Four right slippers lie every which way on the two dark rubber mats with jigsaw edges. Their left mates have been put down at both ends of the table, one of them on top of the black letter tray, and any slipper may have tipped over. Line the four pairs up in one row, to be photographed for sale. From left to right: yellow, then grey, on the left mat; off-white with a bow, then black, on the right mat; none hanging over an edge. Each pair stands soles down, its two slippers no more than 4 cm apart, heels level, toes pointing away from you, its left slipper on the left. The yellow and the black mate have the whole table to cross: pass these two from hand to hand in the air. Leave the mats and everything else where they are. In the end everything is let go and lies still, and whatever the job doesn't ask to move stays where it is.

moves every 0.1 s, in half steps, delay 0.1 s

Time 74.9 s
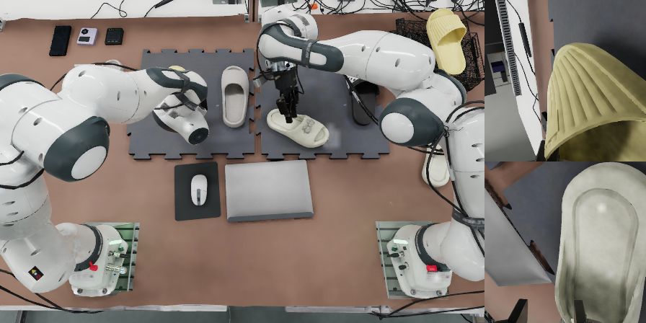C571 R542735367522573435549549572041e600647328 L427736413456537582497590457003e418613303

R500494500
R498492498
R498494496
R500496494
R502498496
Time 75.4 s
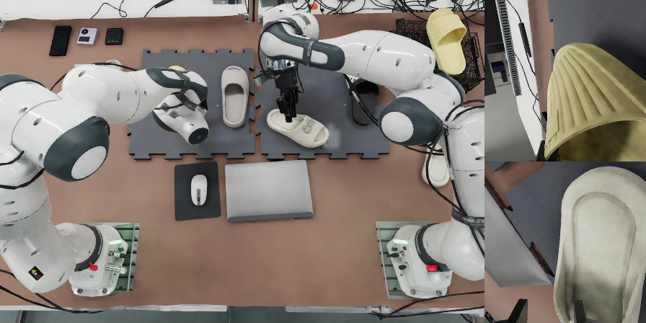C571 R542735367520572434548551571041e601648329 L427736413456537582497590457003e418613303

R502498496
R502498496
R502498496
R502498496
R506516482500502498500 L500506502500498498497
R509534470 L500516504498496496497
R513548460 L500522506498496494497
R515554454 L500528506498494494497
R517548456 L498530508498494494497
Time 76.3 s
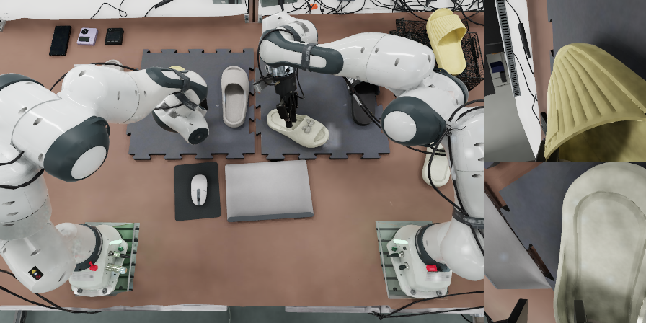C571 R543739363522572434548551571041e601646328 L427736412456538582497590457003e418613303

R517538460 L500532508498494496497
R511520474502506500500 L500532508
R504508486502506502500 L502528508
R504498500502506502486 L502526506
R504494510502506502486 L502524506
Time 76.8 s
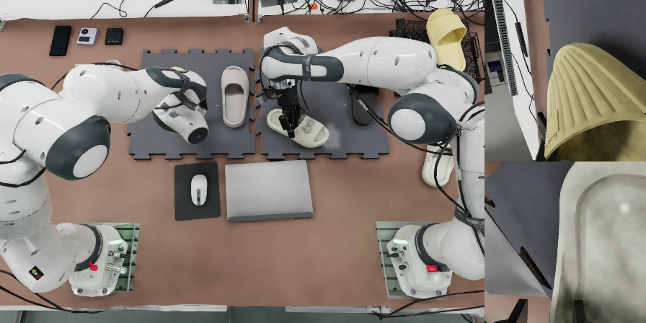C571 R546745357524571434549550572041e603641328 L426737413456538581498590456003e418613304

R500494512502506504487 L502522506500496498533
R498494512502506504500 L502522506500496498533
R496496508502506504472 L502520506500496498532
R494498506502504504472 L500516504500496498520
R492500504500504504474 L500510502500498498508
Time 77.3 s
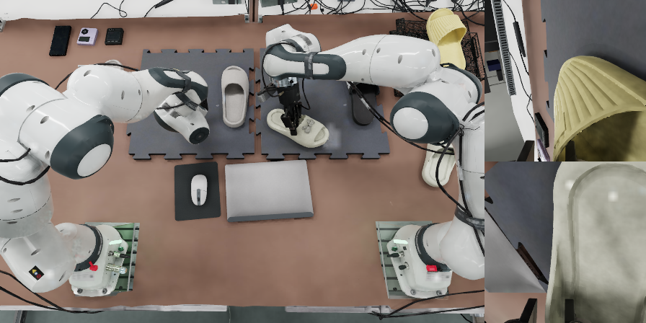C571 R547744359523572435549549572018e604640327 L427739413456539581499590457032e419615305

R494500502500504502491 L500504500
R494502504500504502492
R494502504500504502493 L498498496
R494502504500504502493 L498496496
R494502504 L498496496
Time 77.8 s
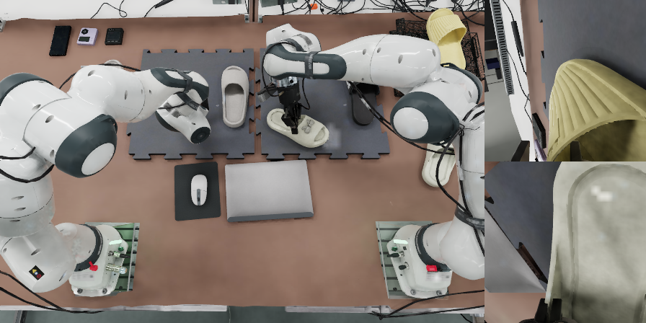C571 R547744359522572434549550571006e604640327 L427741414455539581500590457036e419616306

R494502502 L498496496
R496502502 L498496496
R496502500 L498496496
L508488478
L519480460
L525462438498498498500
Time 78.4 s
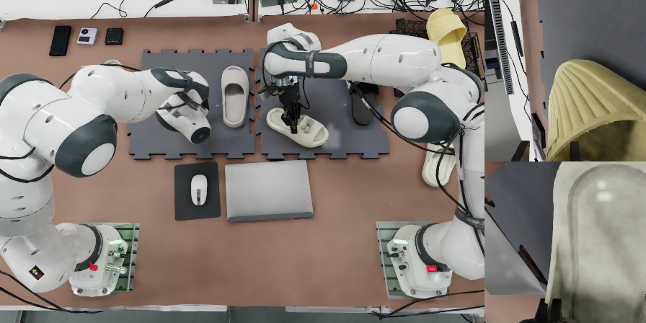C571 R546744359521572434550550571006e604640328 L427741413456539580501590456036e419615305

L526442423496498498500
L517438434
R498494500 L477436460492496498500
R498488500 L438442485488494496500
R498480500 L408448502482492492500
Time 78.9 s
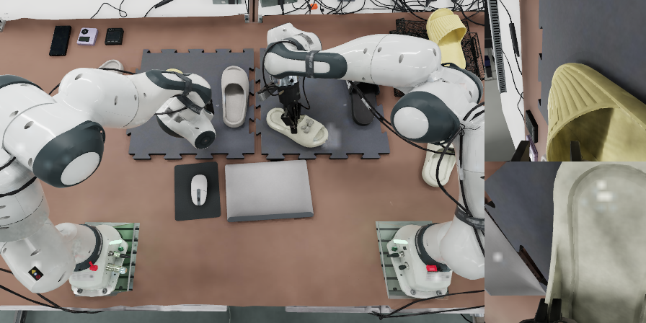C571 R546744359521572434550550571006e604640328 L432736405456544578507589454036e416610300

R498462500 L394460512476490488505
R500442500 L390468516474490485505
R502426500 L394472518476490486505
R504434498 L426478509482496490500
R506430496 L432482507482496490505
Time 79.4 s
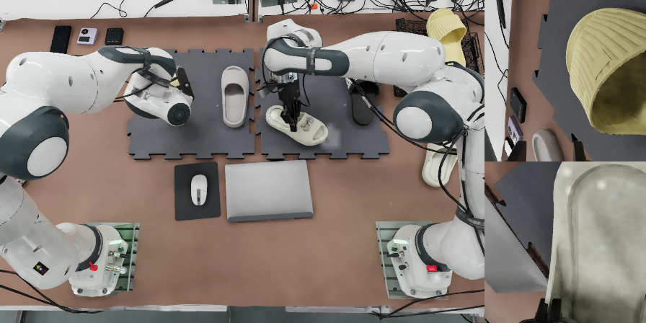C571 R545739360520573435550550571006e604638327 L413731409455557569520581446041e404603299

R508430494 L432486507480496490505
R508430494 L426488511480496490505
R508440494 L434486513484498492500
R508456496 L440484515486498492506
R508472496 L452486513486498494506
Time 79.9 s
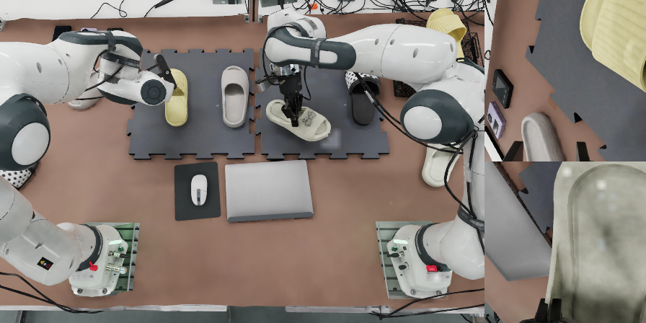C571 R545730360520573435550549571006e605634325 L400730412457568560531573439047e397601299

R508482496 L460486513488500494505
R508484494 L466486513490502496500
R508486494 L470488511492502498500
R508486494 L474488509492502498500
R506486496 L478488510492504500500
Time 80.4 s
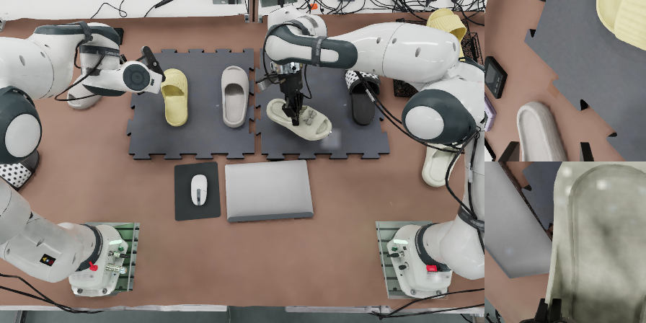C571 R545728359521573435550550571006e605633325 L393730414459573554537568437052e393600300

R504488500 L480488510494504500500
R500492502 L480488510494504500500
R500496502 L478490508494504500500
L484490506494504502500
L488490506496504502500
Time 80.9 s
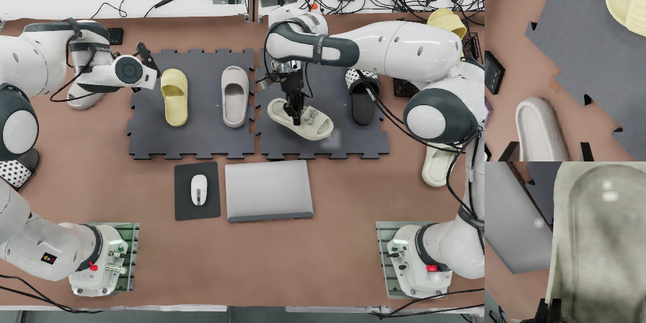C571 R546727359521572434550550570006e606633325 L389729415461576552540565435052e391600301

L494490504498506502500
L496492504498506504500
L496492502498506504500
L496492502498506504500
L496492502498504504500
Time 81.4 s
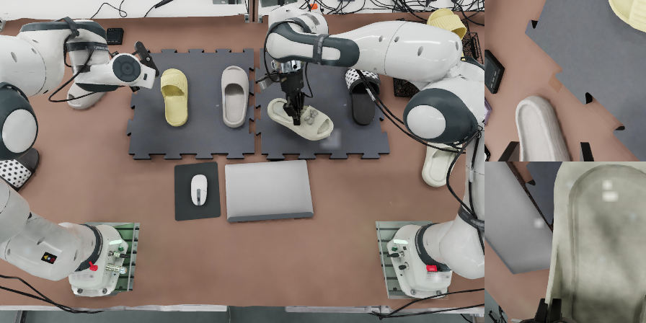C571 R546727359521572434550550571006e606633325 L389729415461576551540564435052e391600301

L498492502
L500494500
L502496500
hold
hold
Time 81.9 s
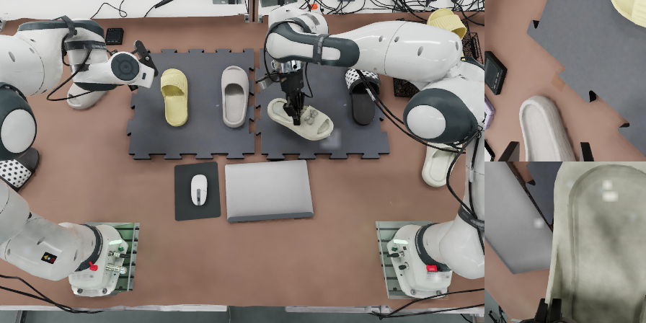C571 R546727359521572434550550571006e606633325 L388728416461576551538564433052e391600300

hold
hold
hold
hold
hold
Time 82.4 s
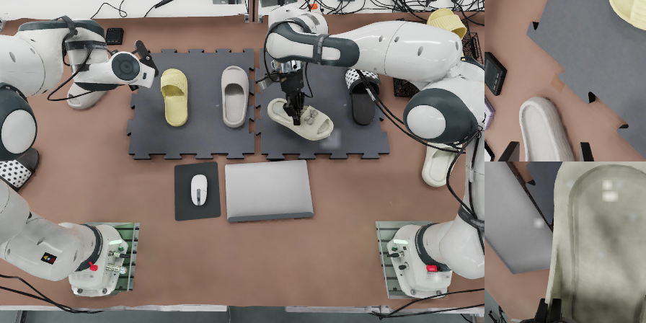C571 R546727359521572434550550571006e606633325 L388728416461576551538564433052e391600300

hold
R504502510506490500494 L470506505494496494500
R508502518510482502494 L442512515488492488500
R510502524514478502494 L428514521486492486500
R511500530516470504494 L415516532484492482500
R511498534518466504494 L411518538484492480500
R513496538518464504494 L413524542482492480500
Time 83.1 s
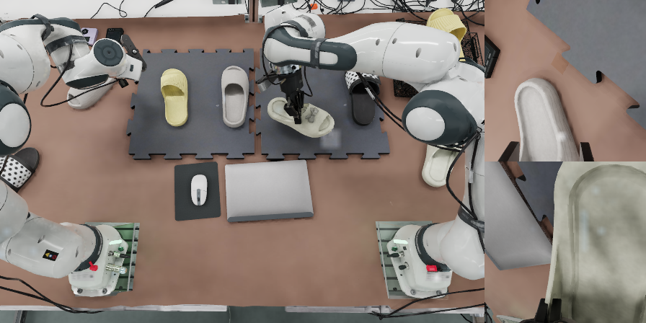C571 R547727361527575440544546577006e605632324 L377728416463583542546556431052e387600301

R509494532514470504494 L437526539488494484500
R511494532512468504494 L441530543488494484500
R513496534512466504494 L441530545486494482500
R515498538514462504494 L429530549484492482500
R511498532512468504494 L435526543486492486500
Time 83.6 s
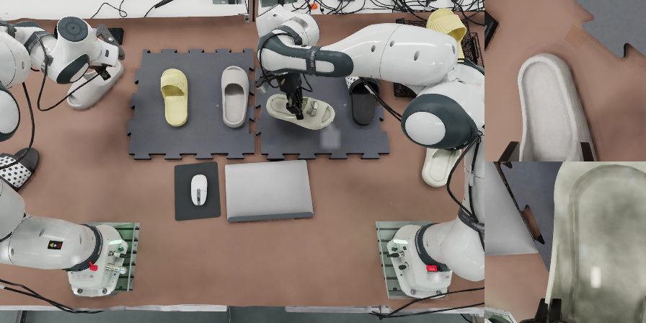C571 R549727366536579451530540587006e603631322 L363729420471591531556542429052e380602305

R513496530510468504494 L429526543486492486500
R515496530510464504494 L429526543484490484500
R519496532510460502494 L421526544482490482500
R518496524508468502494 L435524541486492486500
R519494526508462502494 L439544543486490486500
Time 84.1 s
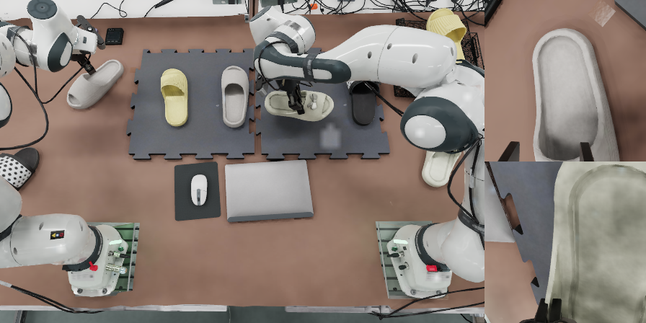C571 R550727371543582462514535593006e601630320 L349730424479596521563529428052e372606310

R521494532510454500494 L445568541484490484500
R521494530508458500494 L461566537486492486500
R521492530508454500494 L473554535490494490500
R521490534508448498494 L485538530496496494500
R525490541506440498494 L496522522498496496500
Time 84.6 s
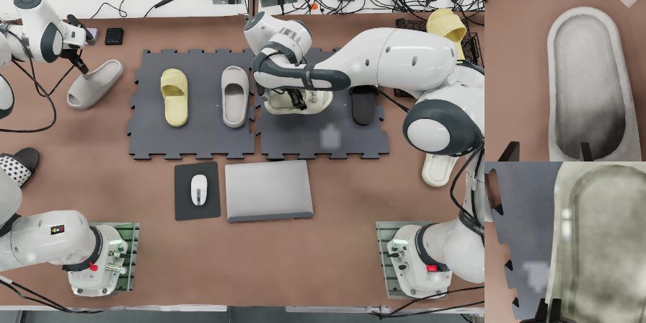C571 R553727376550583476494531595006e601627318 L341737428484598513568520429052e367613317

R525488541506438496494 L498512516
R525488539504436494494 L496510512
R525486537502436494494 L494510510
R525486537500436492494 L494512510
R523486536500436492494 L494512508
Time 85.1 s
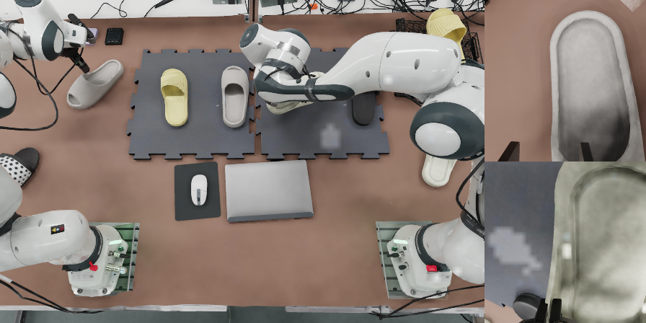C571 R556726384558582498463528588006e601623315 L341738429485598512568519429052e366615319

R523484536498436490493 L496510506
R523484534498436490493 L500506504
R523484532496436488493
R523484532494436488493 L502496498
R525484535492436486493 L502494498
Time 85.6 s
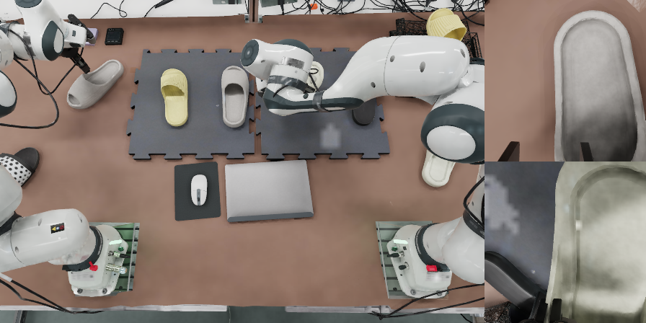C571 R558725391560578519436532570006e603619312 L340740431486598512569518430052e364617320

R525486535492438486493 L500496496
R525488535492438486493 L500496496
R523488534490438486493 L500496496
R523494530490438484493 L500496496
R521498528490438482493 L500496496
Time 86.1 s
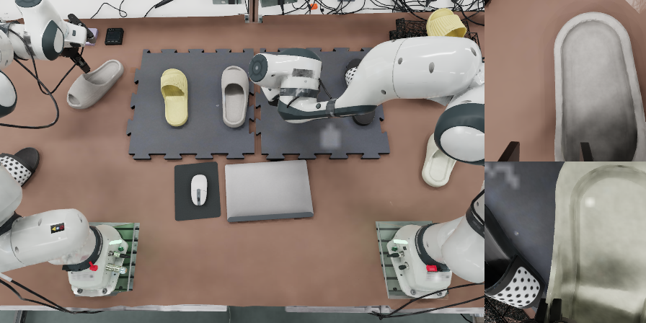C571 R561724398557573537419541543006e606615310 L340740431486598512569518430052e365617320

R518508520490440482493 L500496496
R514514512488442482493 L500496496
R510530504490456486493 L500496496
R508538500492468490493 L500496496
R504540500496478494493 L500496496
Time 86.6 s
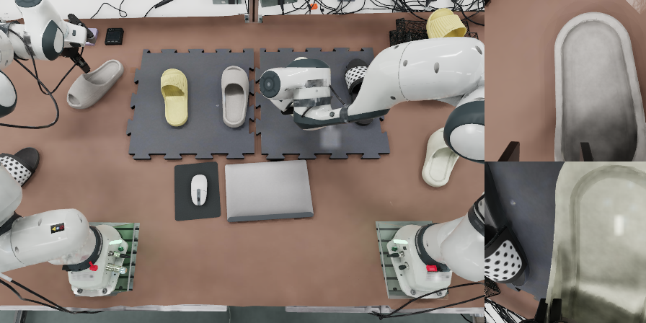C571 R564728401551570549415550516006e609613310 L340740431486598512569518430052e365616320

R502534504496484496493 L500496496
R498534506496488498493 L500498496
R496532508498490498493 L500500496
R494532510498490500493 L500500496
R494530510500492500493 L498502496
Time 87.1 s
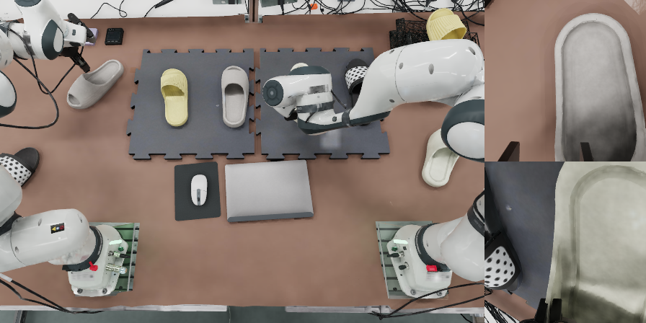C571 R565733400550570551416552511006e609614311 L340739431486598512569518430052e365616320

R494528510500492500493 L498500496
R494528510500494500494 L498500496
R492528510502494502494
R490522510502494502494
R490516512502494502494
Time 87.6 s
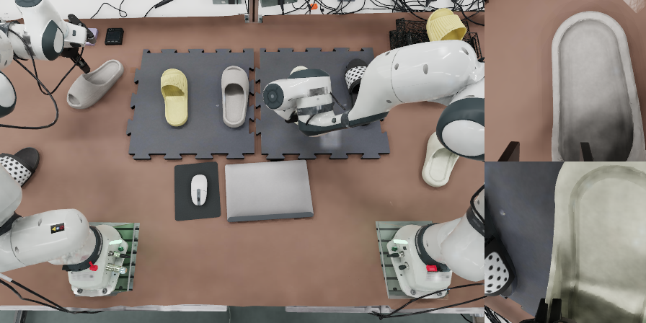C571 R565737400550570551416553510006e608615312 L341739430486598511569518430052e365616319

R490510510
R490508512
R490506512
R490506512
R492508510
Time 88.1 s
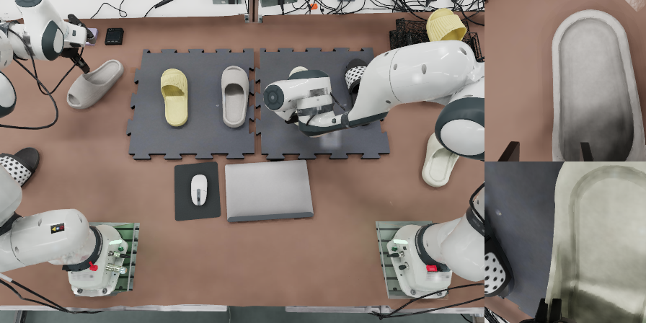C571 R565738401549570551415553509006e608616312 L340739430486598511569518430052e365616319

R494506506
R496504504
R496502502
hold
hold
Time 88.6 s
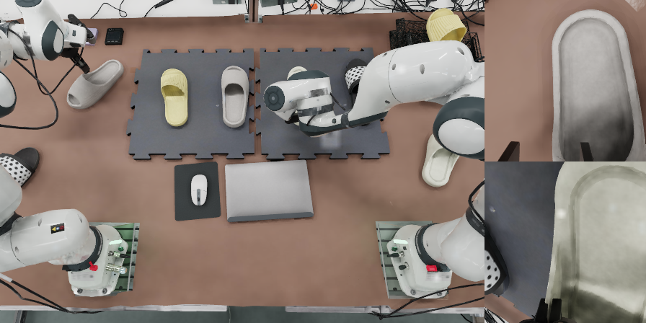C571 R564739402548570552415552508006e608616313 L340739430486598511569518430052e365616319

hold
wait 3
R500508502498502496494 L498524506
R498516504498502494494 L496548512
R498522504498502492494 L494570514
R498524504498502492494 L492588520
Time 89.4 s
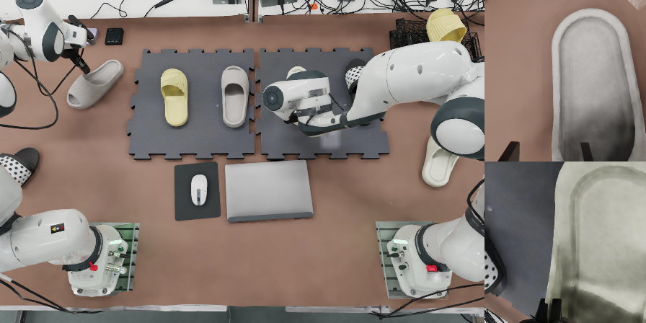C571 R563740402548570552415552508006e607617313 L340741430486598512569518430052e365617320

R500520504498502492494 L492586522
R502514504498502494494 L492578524
R504506502 L491552526
R504500502 L493530526
L496512516500500500488
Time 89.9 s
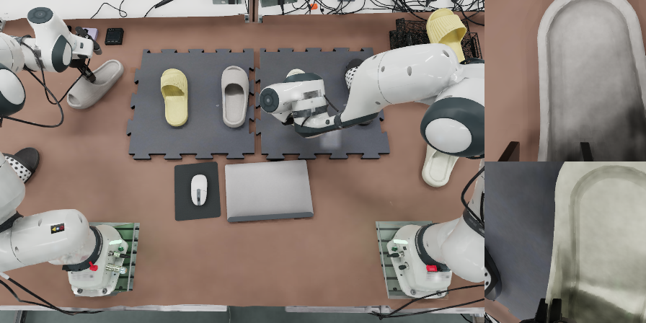C571 R563744402550570551416554508006e605620315 L339753429486598511569518430052e364622324

L496504506500500500488
R504500500500500496530 L498500500500500500489
R504500500500500496530 L498498498
R504498500500500496530 L498498498500500500460
R502500498498500498517 L498498498500500500460
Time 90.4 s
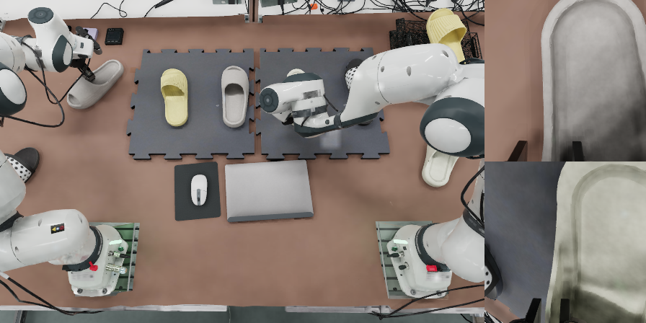C571 R563744403551569552417555509026e605620315 L339753430486598512569518430039e363623325

L500498498500500498461
L500500498500500498477
L500500498498500498489
L500500498498500498490
L500500498498500498491
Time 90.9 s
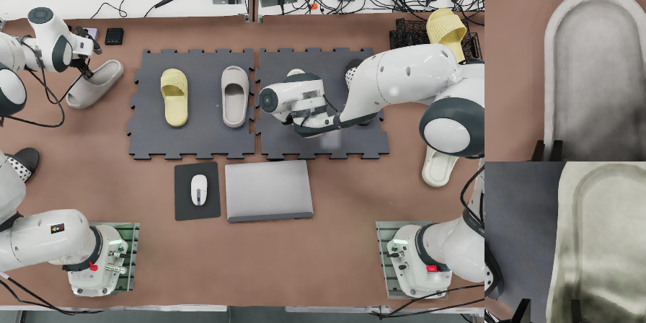C571 R563744403551569552417555509037e605621315 L339753430486598512569518430009e363623325

L500500498498500498491
hold
hold
hold
hold
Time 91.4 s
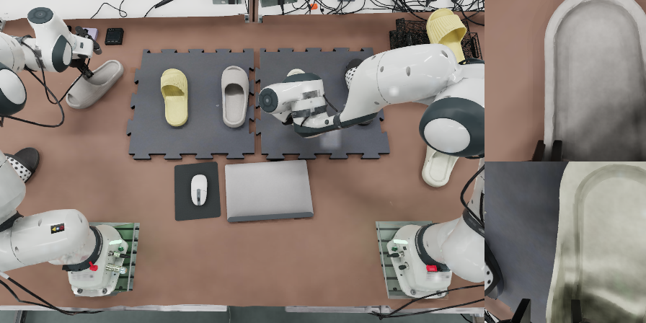C571 R563744403551569552417555508037e605621315 L339753430486598512569518430008e363623325

R488484486
R478468476
R469448461500504502500
R465432451500508504500
R499428462498520510500 L502490502
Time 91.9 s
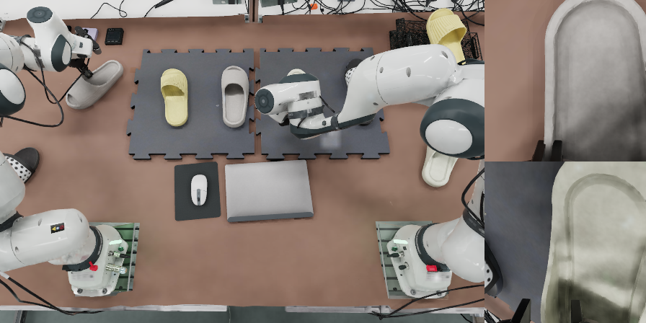C571 R559741400551569551417555508037e605620315 L339753430486598511570517430008e363623325

R536432477498532518500 L502480502
R572444497498540522500 L502450502
R594456510499546526500 L500424500
R578472506502534520500 L500428496
R570480501504532520508 L500424494
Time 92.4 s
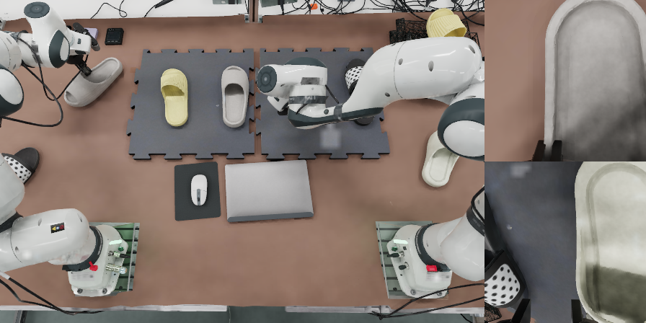C571 R565731399554575539416548524037e609615312 L339748431487598511570517430008e363621324

R556488491504532522508 L502430492
R552488489504532522508 L502438490
R542486491506524518500 L504454490
R540486493506522516500 L502470488
R536488491506520516500 L502486488
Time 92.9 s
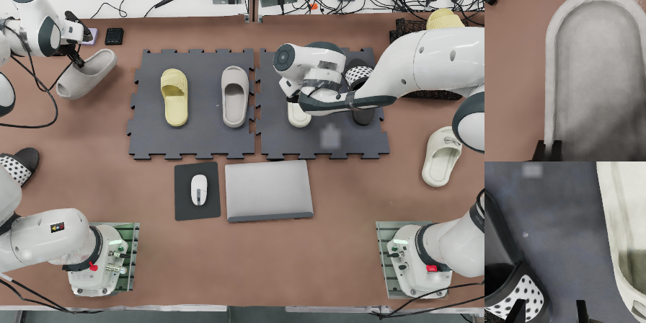C571 R574730401553580530417541537045e614612312 L338737431486598511569517430008e364617320

R532488491506520514500 L502494488
R532488491506518514500 L502496488
R530488491506518512500 L504496490
R528490491506516512500 L504496490
R528490491506516512500 L502496490
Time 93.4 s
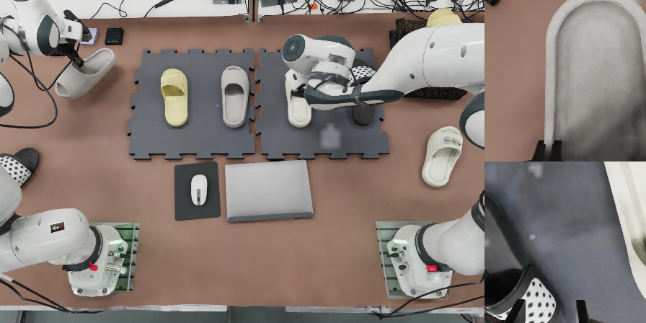C571 R579729401551582525419537544045e617610312 L339736431487598511569517430008e364616319

R524490490506516512500 L502494492
R520490490506512510500 L500494496
R514490490506510508500 L500496498
R510492488506508508500
R508492486506508508500
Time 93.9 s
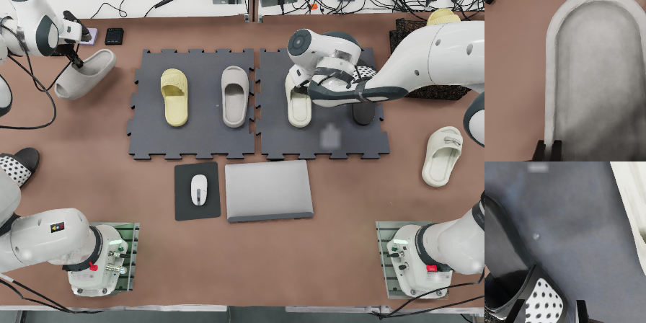C571 R581728402550583523420535548045e618610311 L339736430487599510569517430008e364615318

R508492486506506506500 L500502504
R510492488506506506500 L498502506
R510492488504504504500 L498502506
R508494490 L498502506
R506496494 L500502504
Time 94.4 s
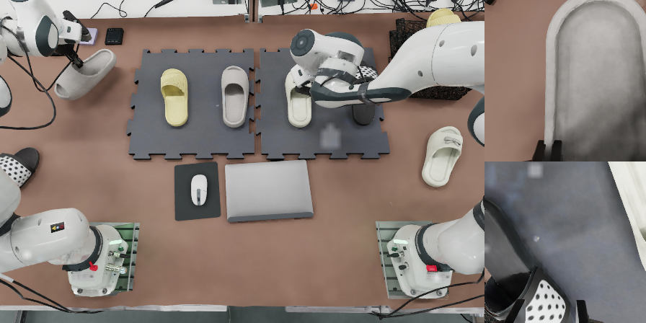C571 R582727401549584523420532551045e619608310 L339735430487599511569517430008e364614318

L500502504
R498504502 L500504502
R496504504 L500504502
R496504504 L500504502
R496504504 L500504502
R496504504
R496504504
R496504504
R496504504
R516500510500512508500 L512480500500512502492
R538496515500522514500 L526458497500526502492
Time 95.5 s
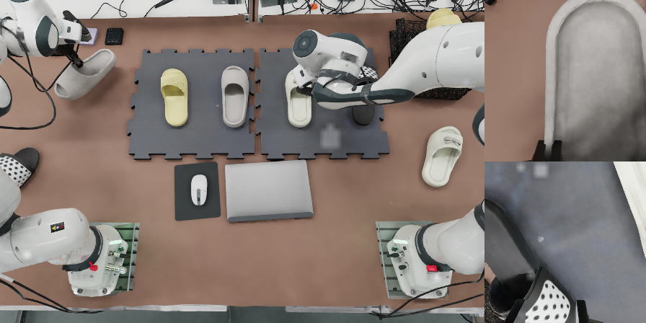C571 R583727400549584523420532552045e620607309 L339735430487599511569517430008e364614318

R558490521502534518500 L552444491500536502492
R574482523504538520500 L570432483500542502492
R562478517504532516500 L563438475500536500493
R560474511506532516500 L567442465498536502493
R558472505506534518500 L569448459498540502493
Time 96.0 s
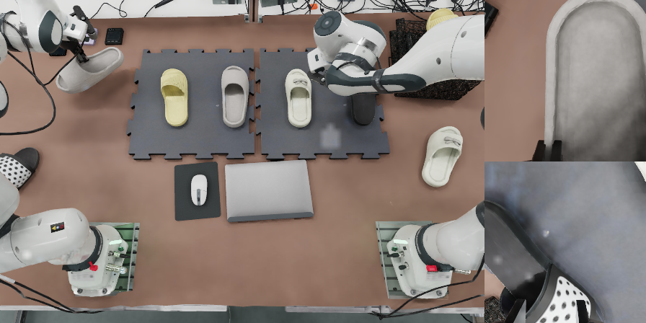C571 R593727404542590514429523567045e625606310 L349729431489598515551518416008e366611315

R548474499506530514500 L559458463498534502493
R558474499506532514500 L567462463498536502493
R564476497506536516500 L573462463498538502493
R556478495506530514500 L563466467500532500493
R562478497506532514500 L569466467500534500493
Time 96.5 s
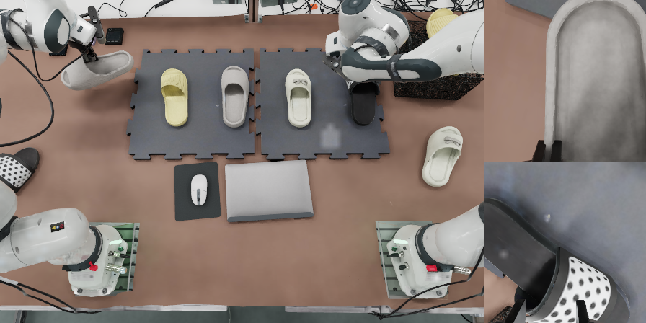C571 R603724407534594508443514581045e630604309 L362724428493598516529518406008e369606310

R564476497506536516500 L571466465500538502493
R552478493506530512500 L559470469500534502493
R556476495506532512500 L567470467500536502493
R560476495506536514500 L573470467500538502493
R550478493506530512500 L561472469500532502493
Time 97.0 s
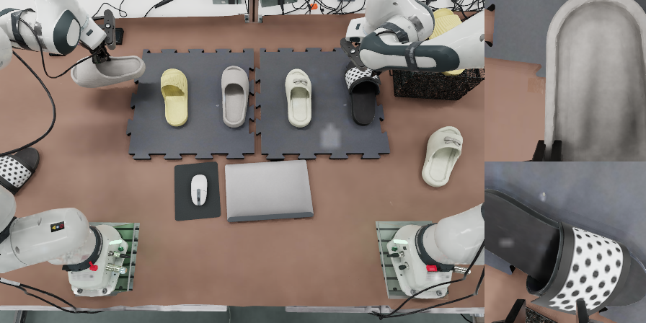C571 R613722410526596504461507592045e634603307 L376721425497598517507517402008e371603306

R556478497506532512500 L567472469500534502493
R560478495508536514500 L571472467500538502493
R550480493506532512500 L561476471500534502493
R554478495508534512500 L567476469500536502493
R558476495508536512500 L571476469500538502493
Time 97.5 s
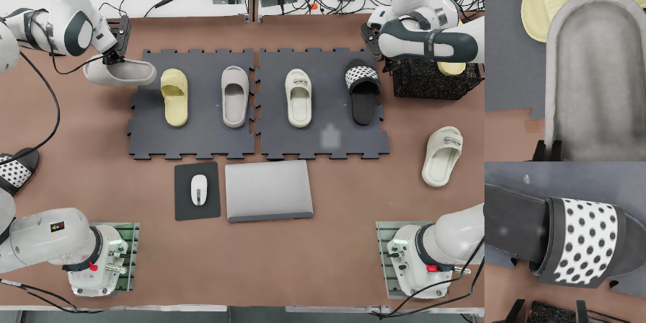C571 R624719412517599502481501598045e638601306 L390719422501599517483517403008e374602304

R546478493506530510500 L561478471500532502493
R552476493506532512500 L567480469502534504493
R554476495508536514500 L573480469502538504493
R546480493506532510500 L561480471502534504493
R552478495508534510500 L567482471500536504493
